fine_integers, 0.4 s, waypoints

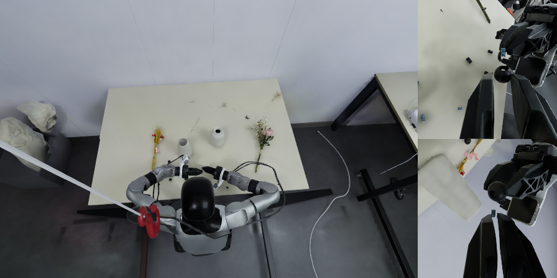R 266 -25 122, 44 89 -16, -61 42 67, 2. L 253 -1 107, 1 -96 -29, -74 -20 64, 14. Camera -106 -25 1160, 46 -3 -89, -7 -100 0
26556,-2482,12186,-3478,19063,13251,236,25322,-67,10652,17457,-7666,5806,1440

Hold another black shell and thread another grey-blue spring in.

26570,-2472,12380,-3485,18988,13252,0,25436,-198,11041,17364,-7746,5891,0
